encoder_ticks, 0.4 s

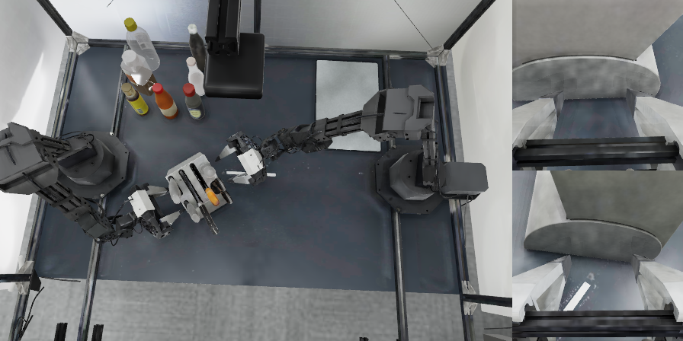R joints -10 27 24 -56 -29 10, -3 76 61, -29 80 -53, 76 53 38, 61. L joints -60 14 56 77 63 -160, -100 211 44, 48 -70 -52, -83 -56 -1, 61. Camera -267 -27 1037, 26 1 -96, 5 -100 0
1932,2357,2324,1407,1714,2161,61,1365,2210,2685,2925,2769,230,61

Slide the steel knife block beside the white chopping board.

1950,2379,2296,1408,1732,2178,62,1405,2203,2695,2960,2758,233,62
